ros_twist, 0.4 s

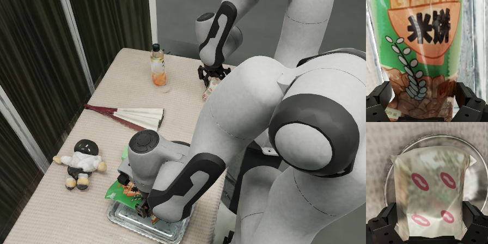R 260 -427 36, -21 1 -98, -98 5 21, 74. L 301 183 92, 0 0 -100, -20 -98 0, 74. Camera 93 534 987, 20 -59 -78, -95 -32 0

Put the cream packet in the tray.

right_twist: {linear: {x: -0.004, y: 0.000, z: 0.017}, angular: {x: -0.01, y: 0.02, z: -0.02}}
right_gripper: {position: 0.074}
left_twist: {linear: {x: 0.000, y: 0.000, z: 0.000}, angular: {x: 0.00, y: 0.00, z: 0.00}}
left_gripper: {position: 0.074}
